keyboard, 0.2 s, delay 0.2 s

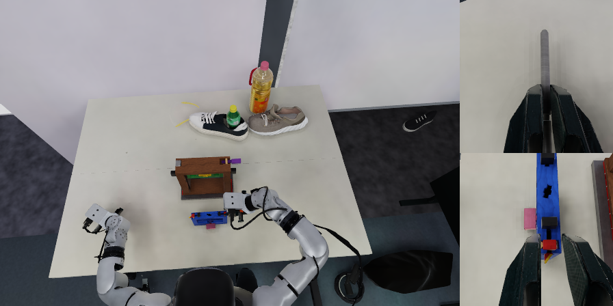R -6 893 254, -71 70 -3, -7 -2 100, 16. L -479 1001 264, -72 59 37, 47 2 88, 6. Camera 1035, 0 88 47, 100 -1 0

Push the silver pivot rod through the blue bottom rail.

R> x1 L> a1 x6
